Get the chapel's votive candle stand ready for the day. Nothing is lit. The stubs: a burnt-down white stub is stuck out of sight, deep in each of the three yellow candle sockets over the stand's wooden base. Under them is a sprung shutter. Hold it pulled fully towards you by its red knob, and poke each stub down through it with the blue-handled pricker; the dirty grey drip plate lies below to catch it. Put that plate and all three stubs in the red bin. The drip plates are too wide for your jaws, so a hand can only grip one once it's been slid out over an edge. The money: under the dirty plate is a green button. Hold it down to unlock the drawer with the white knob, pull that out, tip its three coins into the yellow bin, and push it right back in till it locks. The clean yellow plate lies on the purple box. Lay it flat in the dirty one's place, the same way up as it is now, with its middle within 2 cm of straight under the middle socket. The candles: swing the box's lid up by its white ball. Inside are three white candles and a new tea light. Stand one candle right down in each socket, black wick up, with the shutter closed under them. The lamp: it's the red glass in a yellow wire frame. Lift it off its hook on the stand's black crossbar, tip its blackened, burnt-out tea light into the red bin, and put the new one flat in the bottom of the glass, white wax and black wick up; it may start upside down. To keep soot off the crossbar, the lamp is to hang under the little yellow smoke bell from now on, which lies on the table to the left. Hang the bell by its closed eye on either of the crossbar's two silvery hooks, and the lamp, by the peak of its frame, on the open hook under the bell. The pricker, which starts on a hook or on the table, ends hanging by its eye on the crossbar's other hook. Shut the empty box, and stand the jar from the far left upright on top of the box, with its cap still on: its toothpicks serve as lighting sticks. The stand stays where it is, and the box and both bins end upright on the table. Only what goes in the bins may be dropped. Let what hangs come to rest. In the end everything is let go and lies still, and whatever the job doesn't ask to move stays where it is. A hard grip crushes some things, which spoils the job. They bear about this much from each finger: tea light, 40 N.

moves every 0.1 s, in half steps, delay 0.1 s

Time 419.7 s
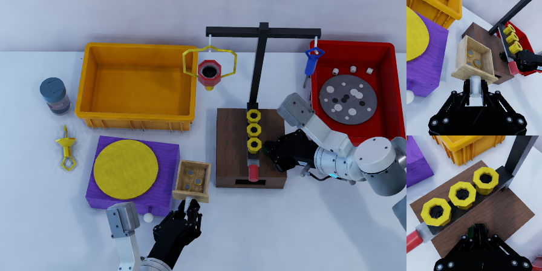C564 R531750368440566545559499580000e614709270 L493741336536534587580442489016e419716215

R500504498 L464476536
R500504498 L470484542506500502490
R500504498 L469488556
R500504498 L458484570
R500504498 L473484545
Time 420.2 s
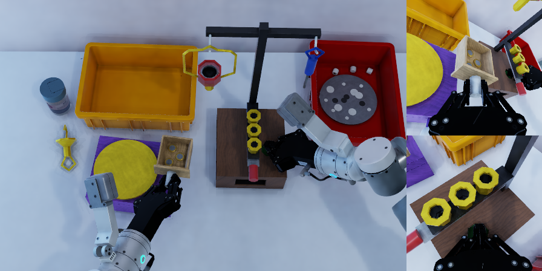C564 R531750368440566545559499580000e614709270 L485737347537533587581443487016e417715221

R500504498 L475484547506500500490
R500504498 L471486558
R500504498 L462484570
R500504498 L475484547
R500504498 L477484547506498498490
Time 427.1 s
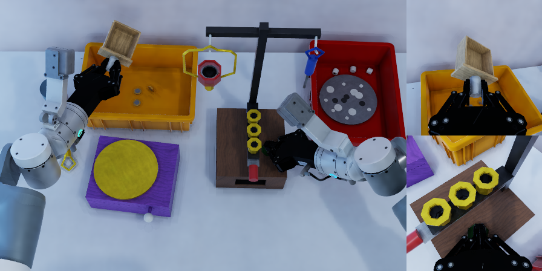C564 R531750368440566545559499580000e614709270 L457728401537526589592478469016e422708261

R500504498 L540514430495500490490
R500504498 L523512451496500494490
R500504498 L523510451496500494490
R500504498 L529508442494498492490
R500504498 L536512432492498492490
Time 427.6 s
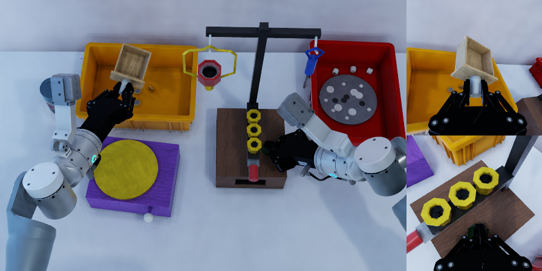C564 R531750368440566545559499580000e614709270 L464730388537526589590467473016e421714250

R500504498 L525510451496500494490
R500504498 L525508451496500494490
R500504498 L527508441494496492490
R500504498 L536510432494498492490
R500504498 L527508451496500494490
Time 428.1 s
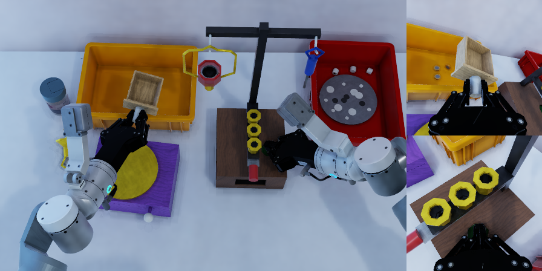C564 R531750368440566545559499580000e614709270 L471732374536528589589460477016e420716239

R500504498 L525508451496500494490
R500504498 L527506441494498492490
R500504498 L536510432493498490490
R500504498 L525506453496498492490
R500504498 L525506451496498492490
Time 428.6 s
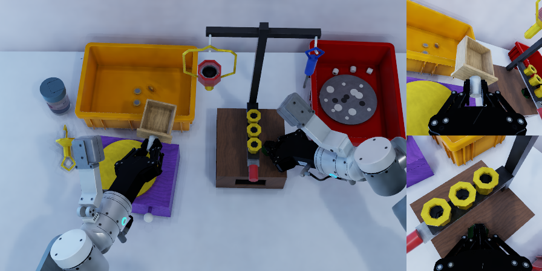C564 R531750368440566545559499580000e614709270 L477734361536530588586453481016e419718228

R500504498 L529506442494498492490
R500504498 L538510430495498490490
R500504498 L525508451496498494490e510506461
R500504498 L529512454494500494490
R500504498 L533510446496498492490
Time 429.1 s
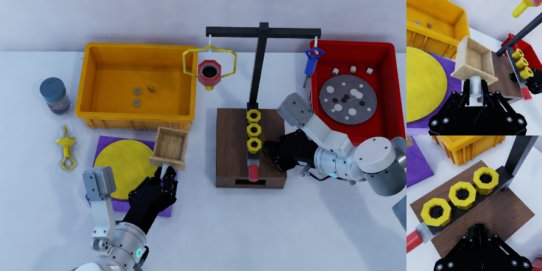C564 R531750368440566545559499580000e614709270 L484736348536531588583447485016e421718219

R500504498 L542514436494496492490
R500504498 L533514454494498494490
R500504498 L538516464
R500504498 L546524465500498496490
R500504498 L561532455498496494490
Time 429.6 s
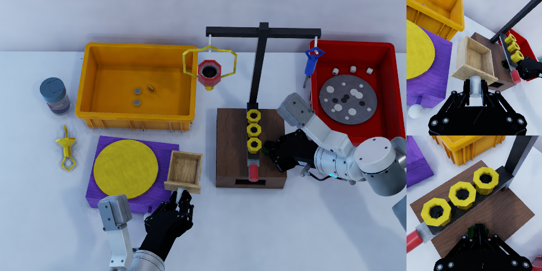C564 R531750368440566545559499580000e614709270 L492739337535531588582444488016e424719211

R500504498 L542522468
R500504498 L543526476496498498490
R500504498 L549532479498496500490
R500504498 L566536474500496498490
R500504498 L545524483
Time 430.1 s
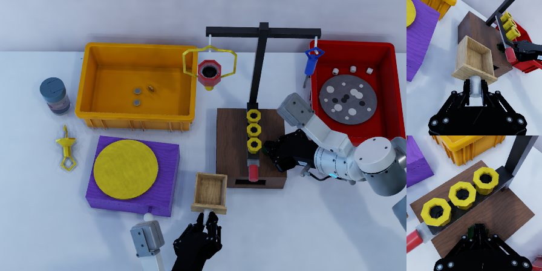C564 R531750368440566545559499580000e614709270 L504747330532532589582443492016e432724207

R500504498 L547524489498496496490
R500504498 L548526497500494498490
R500504498 L554526495
R500504498 L540518498500496498490
R500504498 L530512498
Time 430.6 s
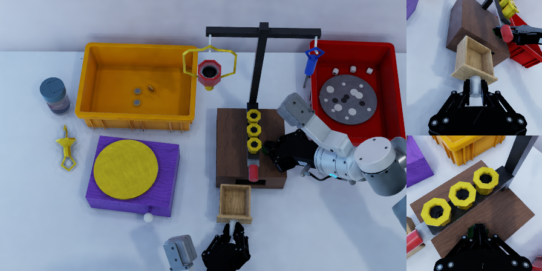C564 R531750368440566545559499580000e614709270 L515754328528532590581442495016e442728207

R500504498 L526510503
R500504498 L520508509500498500490
R500504498 L516506509
R500504498 L516504507
R500504498 L514504507500498500490
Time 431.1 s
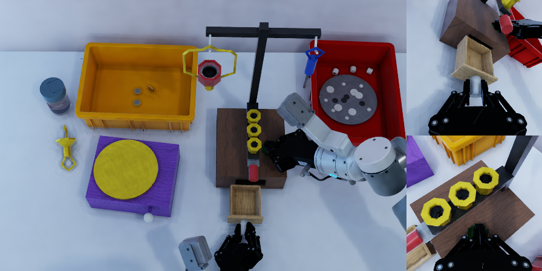C564 R531750368440566545559499580000e614709270 L520757329527532591581442497016e448731209

R500504498 L514502507
R500504498 L516504507
R500504498 L512502507
R500504498 L506498502
R500504498
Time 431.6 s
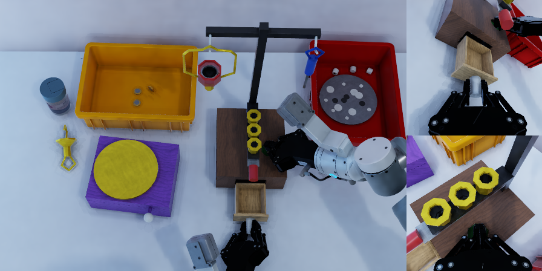C564 R531750368440566545559499580000e614709270 L523758331526532591582442498016e451732211

R500504498
R500504498
R500504498
R500504498
R500504498
R500504498
R500504498
R500504498
R500504498
R500504498
R500504498
R500504498 L500500506
R500504498 L501500512
R500504498 L501500510
R500504498 L499502512
R500504498 L497502514
R500504498 L497502512
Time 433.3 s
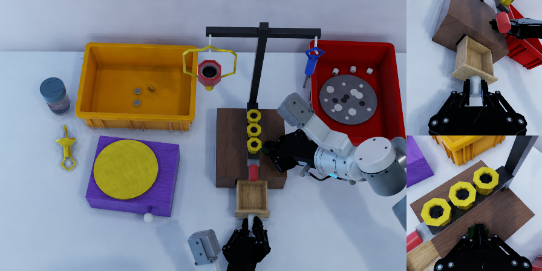C564 R531750368440566545559499580000e614709270 L523758332526532591581442497016e452732212

R500504498 L498500508
R500504498
R500504498
R500504498
R500504498
R500504498
R500504498
R500504498
R500504498
R500504498
R500504498
R500504498
R500504498 L498498506
R500504498 L495496510
R500504498 L497496516
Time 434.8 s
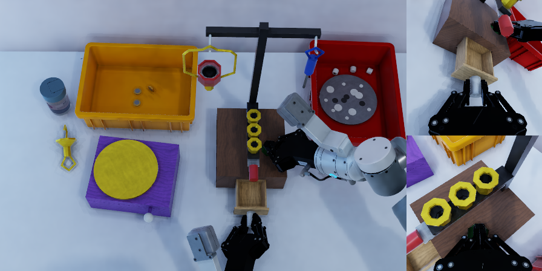C564 R531750368440566545560499580000e614709270 L523758334526532591581442497016e452732213

R500504498 L499498522
R500504498 L498498532
R500504498 L498498538
R500504498 L498498536
R500504498 L498498530
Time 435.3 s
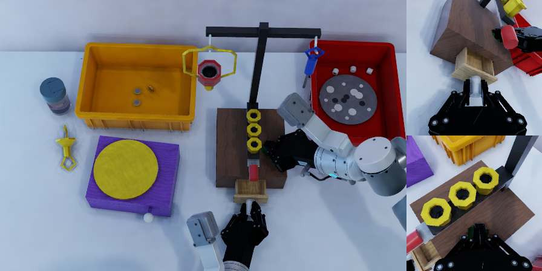C564 R531750368440566545560499580000e614709270 L523758340526532591581442497016e454733218

R500504498 L499498526
R500504498 L499498518
R500504498 L499498514
R500504498 L499500514
R500504498 L499498516
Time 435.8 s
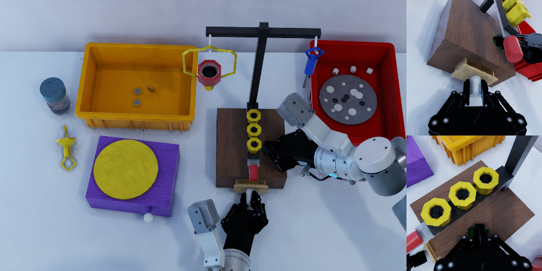C564 R531750368440566545560499580000e614709270 L523758345526532591581442497016e455734221

R500504498 L499498516
R500504498 L499500514
R500504498 L499500510500500500519
R500504498 L500500504498500500519
R500504498 L498500502500500500515
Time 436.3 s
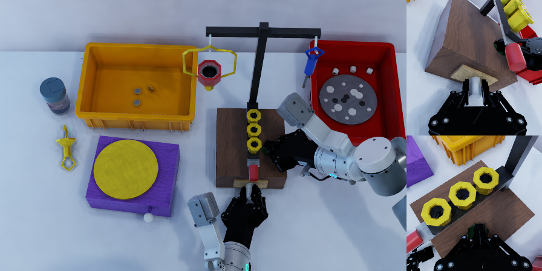C564 R531750368440566545560499580000e614709270 L523757348526532591581442497025e456734224

R500504498
R500504498 L498504500
R500504498 L498504500
R500504498
R500504498
R500504498
R500504498
R500504498
R500504498
R500504498
R500504498
R500504498
R500504498
R500504498
R500504498
R500504498
R500504498
R504482494500498502500 L483484479496502504490
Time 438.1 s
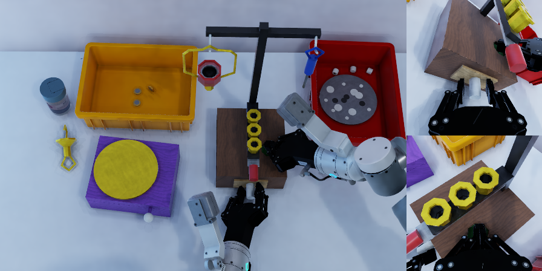C564 R531750368440566545560499580000e615709270 L523757348526532591581442497033e456734224

R508462492 L464470460489504509490
R508460496502500504500 L470472466492504508494
R527468488509496515500 L464472492489506513500
R546478473515490523500 L450470507481510521500
R543494478509496515500 L461464516491506514500
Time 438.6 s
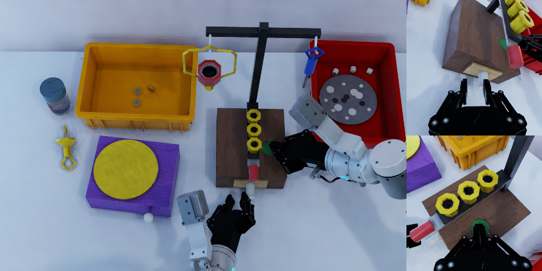C564 R534745365434561545556500583000e619708266 L515753343526545585587451499025e449733222

R539492476509496515500 L461462518491506514500
R546482469517490523500 L451468513481510521500
R543494478509496515500 L459460520491504514500
R543498478509496515500 L463464522491506514500
R550484471517492523500 L453474519479512521500
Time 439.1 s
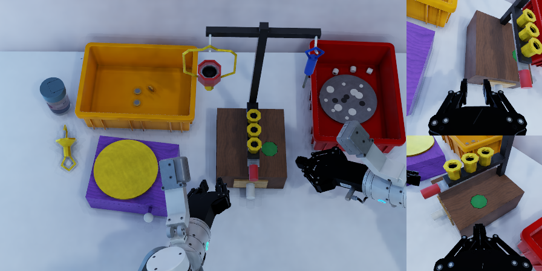C564 R544745357424546545551501586000e628708254 L504747346523560577594465499025e446732232

R545496481507496514500 L463468524491506514500
R518500495 L466476534491508510500
R502486504 L456494534479516517500
R502486506 L460484534489508511500e472474565
R500486506 L468486536489508509500e458462568
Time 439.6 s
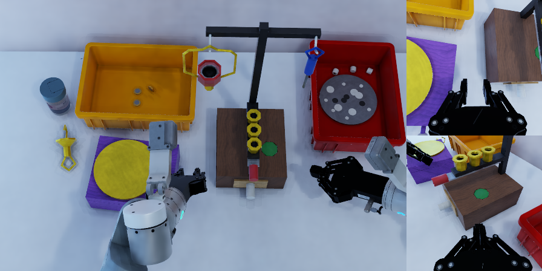C564 R550746353419539544548501588000e631708249 L493743352521574564597478494025e446729247

R500486506 L450502539479516519500
R500490504 L460494538487510513500
R500492504 L462490540487510511500e463448560
R500496502 L456502540479516515500e427408578
L450492539489508515500
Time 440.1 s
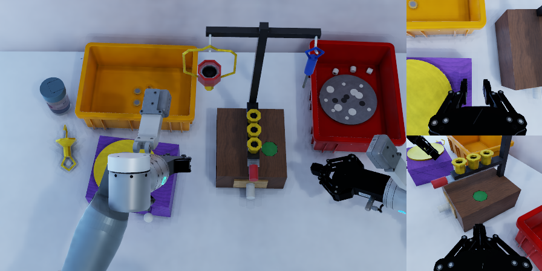C564 R550744354419538545548501588000e631708249 L485744359520585548598486484025e438718263

L454490535489508513500
L468500530483514513500e453400557
L454494537487510515500e455388555
L464488526495504510500
L475490519496504508500
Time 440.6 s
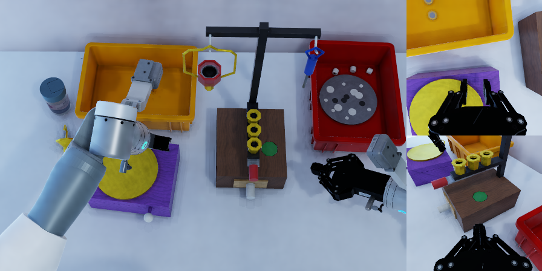C564 R550744354419537545548501588000e631708249 L475744367514592537597495477025e426696277

L483500513492508506500
L481498517492506506500e492432528
L479496517494504508500
L483494513496504506500
L489496509496504504500
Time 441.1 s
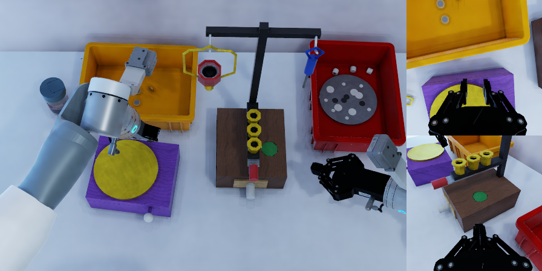C564 R550744354419537545548501588000e631708249 L470744371511595530596498473025e425683282

L489498509496504506500
L489498509496504506500
L496498506496504504500
Le504474508
Le502486504
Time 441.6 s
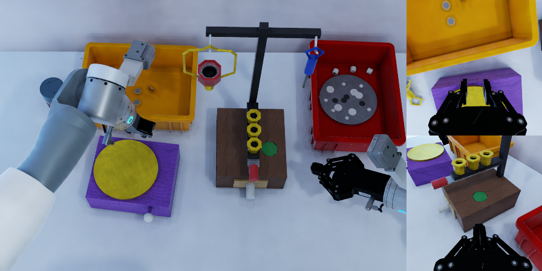C564 R550744354419537545548501588000e631708249 L468744373508596527596500470025e426675285

hold
L502502498
L502504498
L504502498
hold
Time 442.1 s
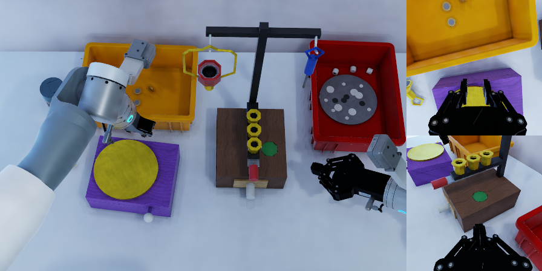C564 R550744354419537545548501588000e631708249 L468744373508596527595500470025e426674286

hold
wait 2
L498510500
L496520500
L496528500
L496528500e498482502
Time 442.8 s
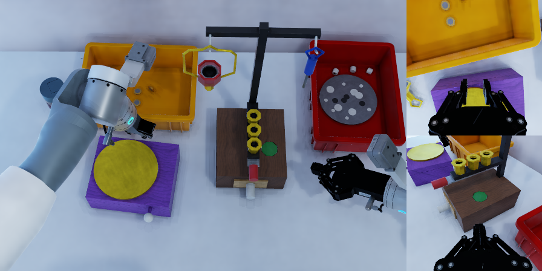C564 R550744354419537545548501588000e631708249 L467746373508596527595500470025e426674286

L495518486e484474495
L483498477
L500500500500500500500
L500500500
L506498498
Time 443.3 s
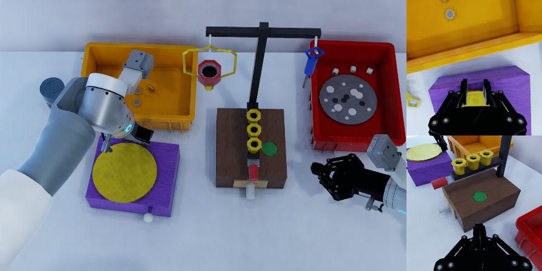C564 R550744354419537545548501588000e631708249 L467749371508596525595500470024e425674285

hold
hold
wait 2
L498498496504500498500
L496496492
L491498483
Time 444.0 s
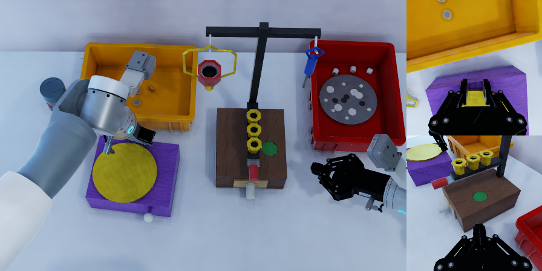C564 R550744354419537545548501588000e631708249 L467749370508596527595500469024e424673284

L493500480e481476489
L491500477e479470489
L487496481
L489498481
L489500479
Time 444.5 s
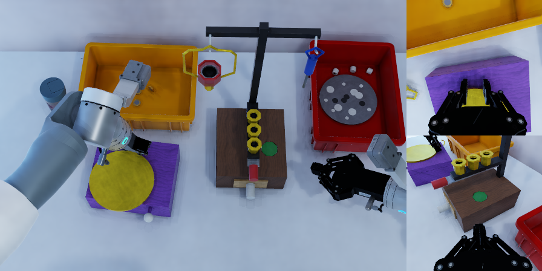C564 R550744354419537545548501588000e631708249 L465749365509596527595500470024e419670280

L491460481504500498500e475466481
L495422484508502496500e469450474
L491428481522508495500
L490462467533512490500
L489488451533514488500
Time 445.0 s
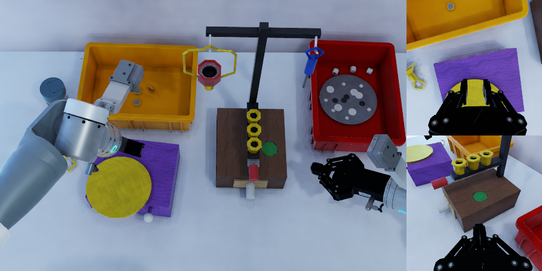C564 R550744354419537545548501588000e631708249 L464737360513592538594500466024e410664271

L485494447531514490500
L485502447531512490500
L481510449533510490500
L479520445533510492500
L477524445530510494500
